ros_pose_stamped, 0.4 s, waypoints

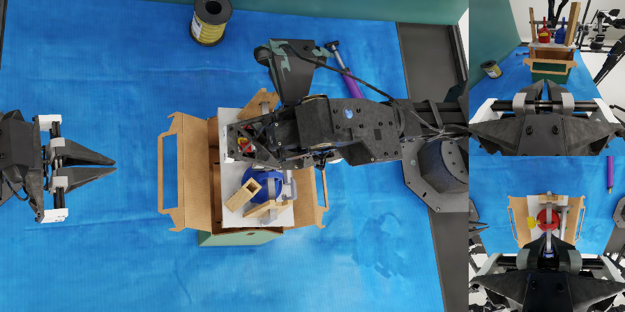R -55 -3 282, 16 -5 -99, 0 -100 5, 9. L -50 227 191, 11 -97 -24, -99 -11 0, 1. Camera -249 189 892, 29 -22 -93, -5 -98 21
right_pose: {position: {x: -0.0546, y: -0.0027, z: 0.2818}, orientation: {x: 0.996, y: 0.000, z: 0.081, w: 0.025}}
right_gripper: {position: 0.0087}
left_pose: {position: {x: -0.0504, y: 0.2274, z: 0.1912}, orientation: {x: 0.586, y: -0.525, z: 0.459, w: 0.412}}
left_gripper: {position: 0.0011}

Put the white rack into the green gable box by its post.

right_pose: {position: {x: -0.0509, y: -0.0044, z: 0.1519}, orientation: {x: 0.997, y: -0.005, z: 0.077, w: 0.021}}
right_gripper: {position: 0.0000}
left_pose: {position: {x: -0.0503, y: 0.2275, z: 0.1915}, orientation: {x: 0.586, y: -0.525, z: 0.459, w: 0.412}}
left_gripper: {position: 0.0019}
